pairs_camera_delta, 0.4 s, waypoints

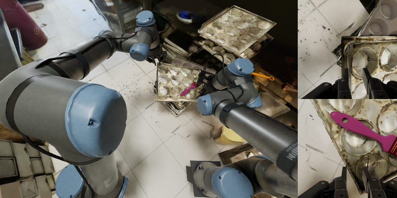R 311 -26 738, -11 30 95, 42 -85 32, 27. L 56 -229 779, 23 32 92, 97 -10 -21, 24. Camera 1005, -1 -45 -89

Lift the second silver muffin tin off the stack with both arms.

R: position x=+17 y=+9 z=+2 rotation rx=-5.1 ry=-6.9 rz=-24.0 grip=+1 | L: position x=+0 y=+0 z=+0 grip=-1
